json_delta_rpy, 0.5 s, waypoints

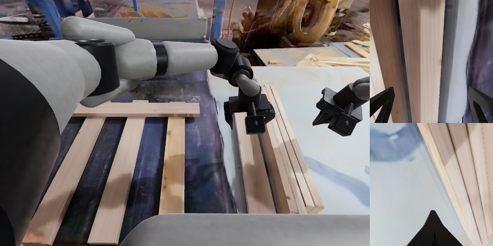R 452 -334 117, 18 21 -96, 48 83 27, 0. L 455 -130 100, -1 -17 -99, 7 98 -17, 84. Base. Camera 64 60 505, 70 0 -71, 0 -100 0

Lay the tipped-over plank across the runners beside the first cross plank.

{"right": {"position": {"x": -0.1, "y": 0.1, "z": -0.1}, "rotation": {"roll": 0.0, "pitch": -0.1, "yaw": 0.0}}, "left": {"position": {"x": 0.1, "y": -5.8, "z": -11.9}, "rotation": {"roll": 0.1, "pitch": -0.1, "yaw": -0.2}, "grip": 0.95}}
